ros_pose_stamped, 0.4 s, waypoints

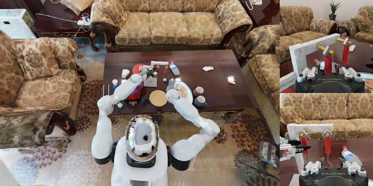R 725 -211 278, 91 2 -42, 2 -100 -1, 39. L 804 -120 273, 68 -65 -35, -70 -72 -1, 39. Camera -91 8 1405, 48 2 -87, 6 -100 1
right_pose: {position: {x: 0.7252, y: -0.2111, z: 0.2785}, orientation: {x: -0.843, y: -0.006, z: -0.538, w: 0.007}}
right_gripper: {position: 0.0392}
left_pose: {position: {x: 0.8041, y: -0.1196, z: 0.2726}, orientation: {x: 0.759, y: -0.311, z: 0.531, w: 0.210}}
left_gripper: {position: 0.0385}

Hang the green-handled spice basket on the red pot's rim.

right_pose: {position: {x: 0.6107, y: -0.2395, z: 0.2390}, orientation: {x: -0.901, y: -0.004, z: -0.434, w: 0.003}}
right_gripper: {position: 0.0400}
left_pose: {position: {x: 0.7781, y: -0.0958, z: 0.2827}, orientation: {x: 0.762, y: -0.307, z: 0.530, w: 0.209}}
left_gripper: {position: 0.0403}
